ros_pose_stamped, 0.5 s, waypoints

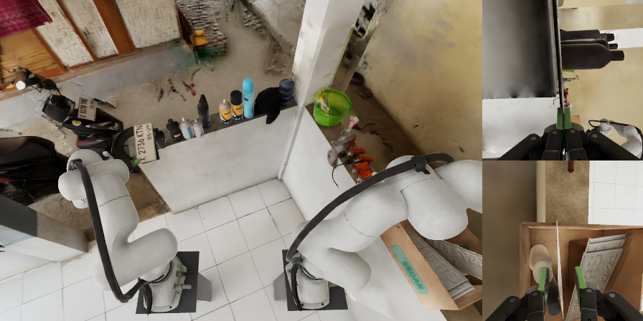R -37 -909 226, -34 8 -94, -38 90 22, 36. L 532 516 5, 41 -91 1, -1 0 100, 4. Camera -138 -30 1186, 49 0 -87, -2 -100 -1
right_pose: {position: {x: -0.0369, y: -0.9093, z: 0.2265}, orientation: {x: 0.213, y: -0.961, z: -0.078, w: 0.160}}
right_gripper: {position: 0.0364}
left_pose: {position: {x: 0.5323, y: 0.5159, z: 0.0049}, orientation: {x: 0.690, y: 0.145, z: 0.154, w: 0.692}}
left_gripper: {position: 0.0037}

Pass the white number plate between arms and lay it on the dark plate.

right_gripper: {position: 0.0000}
left_pose: {position: {x: 0.5328, y: 0.5153, z: 0.0062}, orientation: {x: 0.689, y: 0.145, z: 0.154, w: 0.693}}
left_gripper: {position: 0.0498}
